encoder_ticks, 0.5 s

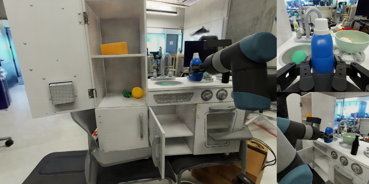R joints -196 -51 117 -228 -84 -2, 707 -43 336, 94 -17 -29, -18 -98 0, 42. Camera 203 403 406, 92 -30 -25, -32 -95 -4
-186,1462,3382,-552,1087,2029,42

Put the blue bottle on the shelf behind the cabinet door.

-127,1423,3485,-478,1056,2029,3
